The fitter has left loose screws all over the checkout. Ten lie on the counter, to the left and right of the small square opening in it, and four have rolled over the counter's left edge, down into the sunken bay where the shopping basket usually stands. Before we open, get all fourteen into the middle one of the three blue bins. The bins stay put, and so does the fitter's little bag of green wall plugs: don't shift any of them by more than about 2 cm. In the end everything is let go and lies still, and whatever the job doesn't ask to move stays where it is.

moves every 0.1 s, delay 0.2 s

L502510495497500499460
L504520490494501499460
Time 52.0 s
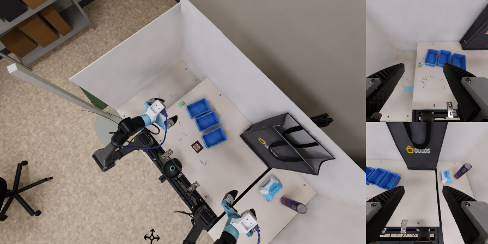C579 R573698196559564550565499424093 L484697307560563549563501423087

L506529486491501500461
L508531484489501500480
L508532483488501501492
L508532483488500502500
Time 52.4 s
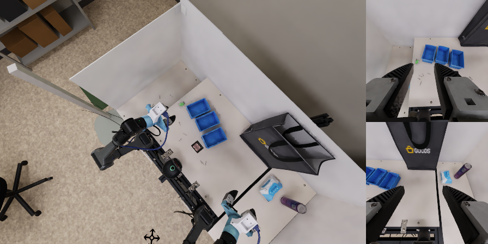C579 R573698196559564550565499424093 L486706303559569542562495422042

L508532483488500503500
L509532483488500504500
L509534484488499506500
L509535484487499508500
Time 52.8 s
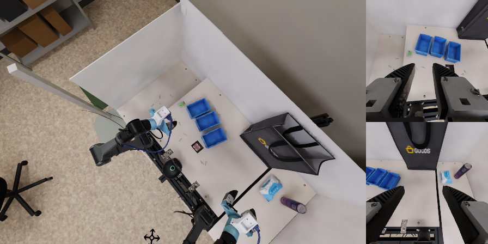C579 R573698196559564550565499424093 L488719296555578530562486423041

L509536484488499510500
L509537484488499511500
L509537483488499512500
L508537483489498512500
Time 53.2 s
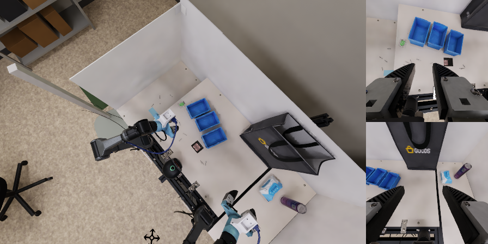C579 R573698196559564550565499424093 L490731290545587519564483425041

L509536483490498512500
L509537482490498513500
L509537482491497513500
L508537481492497514500
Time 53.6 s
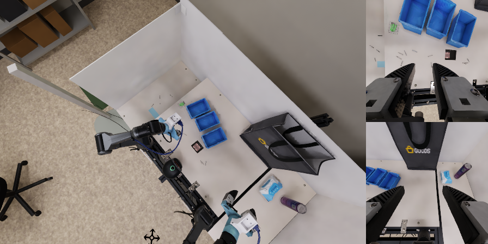C579 R573698196559564550565499424093 L492743285531595510567486427041

L508537481493497514500
L508537481494497515500
L507534482495497513500
L506530484496497512500
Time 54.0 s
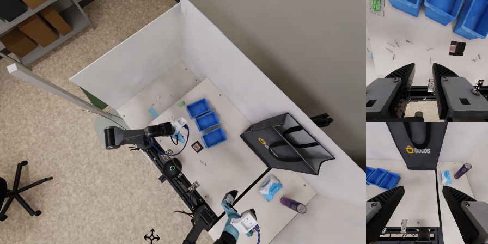C579 R573698196559564550565499424093 L494756280513599504571493430041

L505525487497497510500
L504516491498498506500
L504512492498498504500
L504511492499499502500
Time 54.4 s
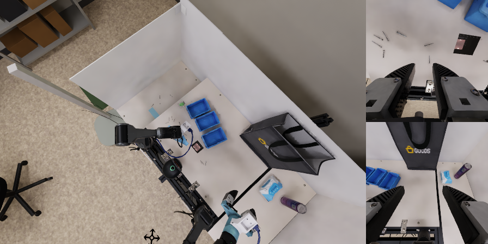C579 R573698196559564550565499424093 L495763276502600502572500431041

L504511492499499502500
L504510492
L502510493499498503500
L501511494499498503500
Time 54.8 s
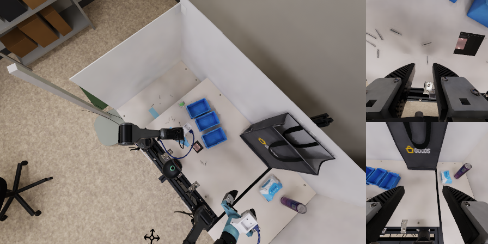C579 R573698196559564550565499424093 L496766275501600502572500431041

L500511494499498503500
L501509495
L500506495
L499504496
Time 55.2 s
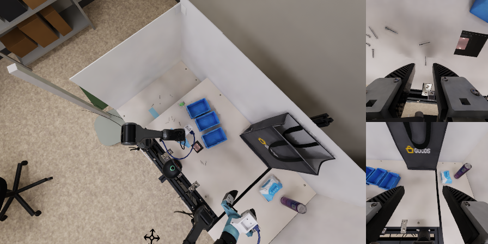C579 R573698196559564550565499424093 L497769274499600502573502432041

L499503497
L499503497
L499503497
L499503497
L499503498
L499503497
L498502498
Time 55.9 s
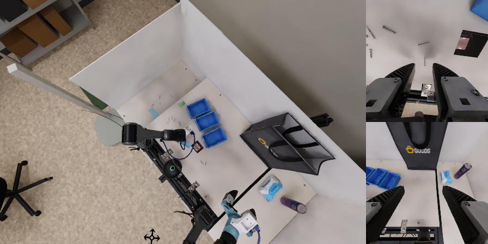C579 R573698196559564550565499424093 L497769273499600502573502432041

L499501498
L499501498
L499501498
L499501498
L499501498
L499501498
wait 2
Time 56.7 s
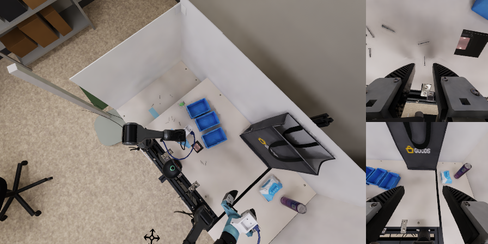C579 R573698196559564550565499424093 L497769273498600501574502432041

hold
hold
R495510506501498502460
R491520512502496504460
R488528517501494508461
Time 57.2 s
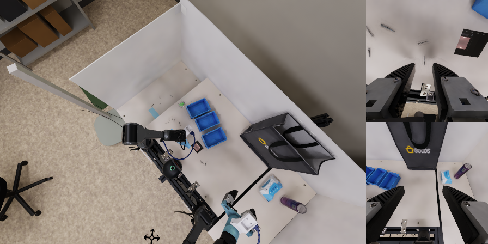C579 R573699196558564550566499425079 L497769273498600501574502432041

R488530520499494510481
R487530521497494511493
R485533524496494513500
R487534523494495512500
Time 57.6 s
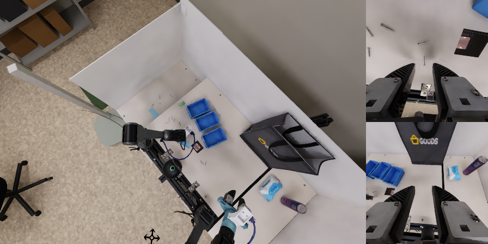C579 R567711203544572553572507431041 L497769273498600501574502432041

R488535522492495512500
R488534522491495511500
R488535522491495510500
R486535523490495510500
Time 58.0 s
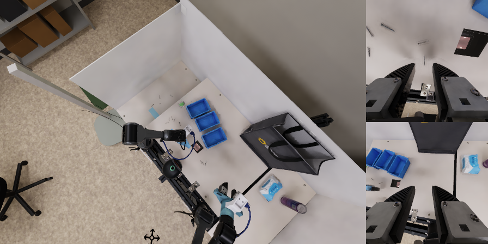C579 R562721209532581549574511434041 L497769273498600501574502432041

R486535522490496510500
R486535522489496509500
R486535522489496508500
R485536522489496507500
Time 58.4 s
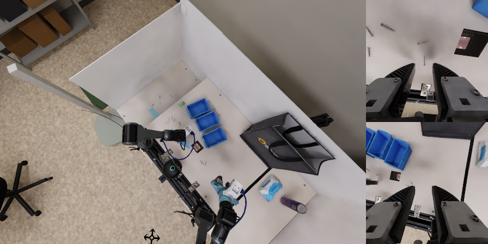C579 R558733215519590539576511437041 L497769273498600501574502432041

R485536522488496507500
R485535522488497506500
R485535522488497506500
R485533523488497505500
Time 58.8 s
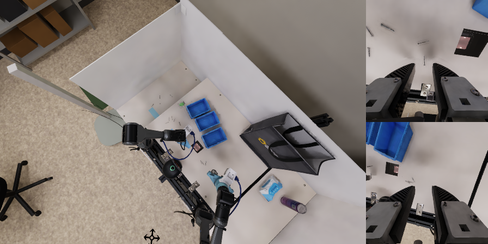C579 R552747222508597523579508439041 L497769273498600501574502432041

R486533524488496504500
R490521517493498502500
R491519516494498502500
R491518515494498502500
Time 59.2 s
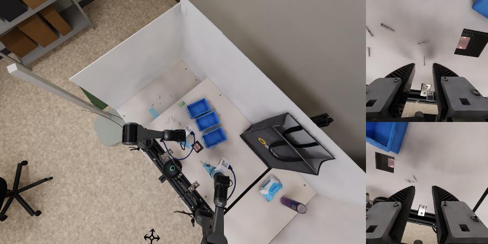C579 R547757227503599510581503441041 L497769273498600501574502432041

R491519516493498502500
R494513511495499501500
R495511510497499501500
R495510509
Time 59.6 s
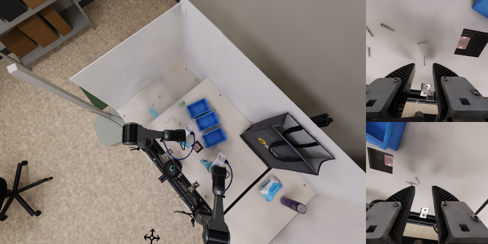C579 R545763231502600503582501443041 L497769273498600501574502432041

R495510509498499501500
R495509509
R496508509
R496507508499500500500
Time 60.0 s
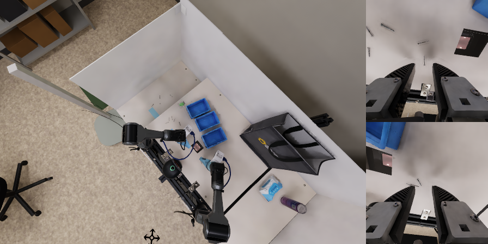C579 R544766232501600500583499444041 L497769273498600501574502432041

R496507508
R496507508
R497505506
R498502505
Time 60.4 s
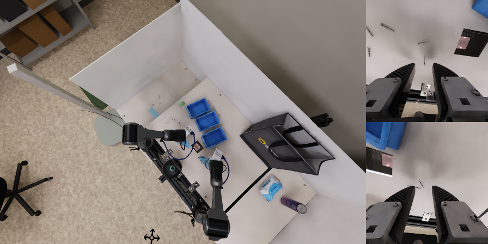C579 R543768234501600499583499444041 L497769273498600501574502432041

R499501504
R499501504
R499500504
R499500504
R499500503
R499501503
R500501503
R499501503
R499501503
R499501503
R500501503
R499501503
R500500502
R500500502
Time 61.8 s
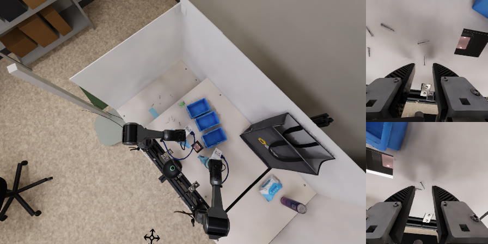C579 R543769235501600499582499443041 L497769273498600501574502432041

R500500503
R500500502
R500500502
R500500502
R500500502
R500500502
R499500502
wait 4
R500502503499499500489 L499503499500500500489
R500504504499498500489 L498505497500500500489
R501506505499498500494 L497506496500499500494
R500506504500498500500 L498507496
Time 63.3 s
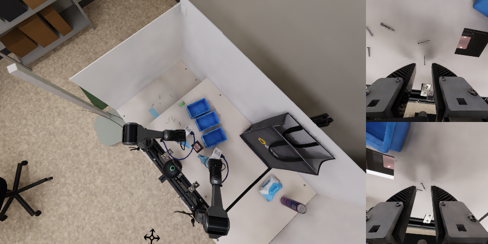C579 R542770236501600499583499444030 L496770272497600501574503432031

R500506505500497500500 L499506496
R500507503 L500507498
R500508501 L501508499
R500507500 L502507500
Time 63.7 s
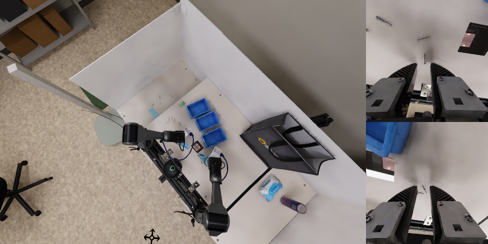C579 R542772237501600498583499445030 L494772271497600501574503433030

R500508499 L503507500
R500509497 L503507500
R500509496 L502506500
R500509495 L502507500
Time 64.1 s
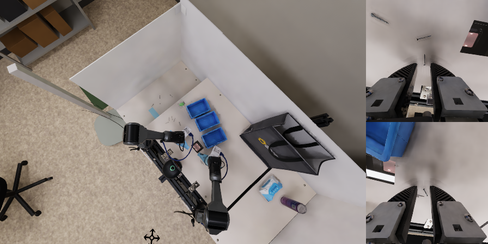C579 R543774238501600500583499445030 L494775271497600501574503433030

R500510495 L502507500
R500509495 L502506500
R500500500500500500500 L500500500500500500500
R500500500
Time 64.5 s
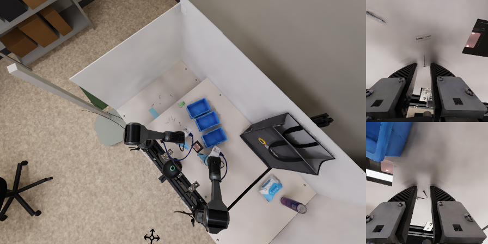C579 R542776238501600500584499445030 L494776271497600501574503433030

L500500500
L500499500
L500498500
L500497501
L501496501
L501496501
L504495502
L507494503500499498500
L507494503
L507495502
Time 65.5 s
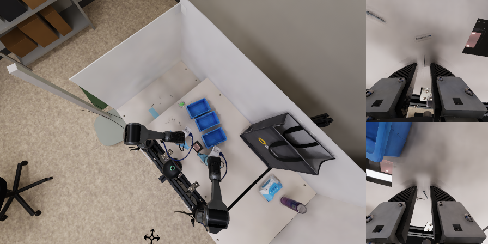C579 R543776238501600500584499445030 L494776271497600501574503433030

L506499502500500498494
L506503502500500498494
L506504502500500498490
L505504502500500498492
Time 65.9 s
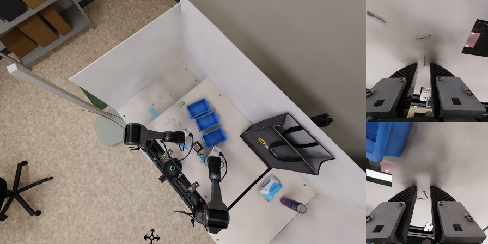C579 R543776238501600500584499445030 L494776271497600501574503433025

L504504503500500499488
L503504503500500499491
L501504504501500500487
L500504505501501501491
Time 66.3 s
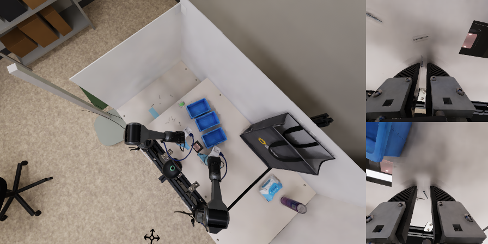C579 R543776238501600500584499445030 L496776270499600499575500434009

L498504505
L498504505
L498504505
L498504506
L498504506
L498494505
L498485505
L502469508502500500497
L509455510
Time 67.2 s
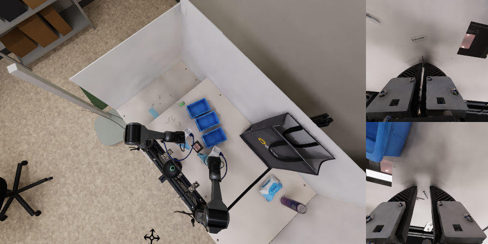C579 R542776238501600500584499445030 L495776270497600499575501434004

L519451515502501496497
L523454519501501496497
L517469515501501497497
L509482510
